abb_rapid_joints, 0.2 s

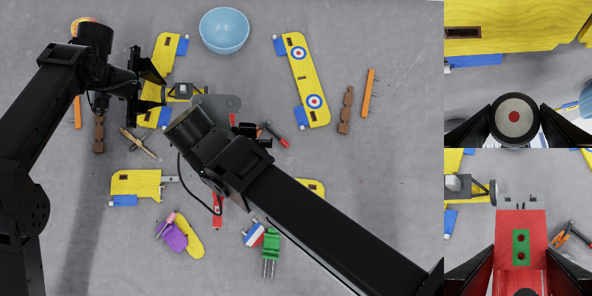R joints 47 113 95 -41 30 41, 398 -7 142, 64 -2 -77, -4 -100 0, 44. L joints -8 137 116 -52 38 -98, 507 126 64, 14 -64 -75, 98 -1 20, 44. Camera 145 -8 766, 32 0 -95, 1 -100 0
T_ROB_R: MoveAbsJ [47.3,113.4,94.7,-41.5,29.6,40.8], vmax, fine, tool0;
T_ROB_R: g_MoveTo 43.9;
T_ROB_L: MoveAbsJ [-7.6,137.1,116.5,-51.7,37.5,-98.2], vmax, fine, tool0;
T_ROB_L: g_MoveTo 43.8;

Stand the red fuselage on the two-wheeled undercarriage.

T_ROB_R: MoveAbsJ [49.0,111.1,92.7,-38.9,32.6,39.9], vmax, fine, tool0;
T_ROB_R: g_MoveTo 31.7;
T_ROB_L: MoveAbsJ [-9.7,140.8,123.6,-54.5,36.5,-100.6], vmax, fine, tool0;
T_ROB_L: g_MoveTo 31.7;
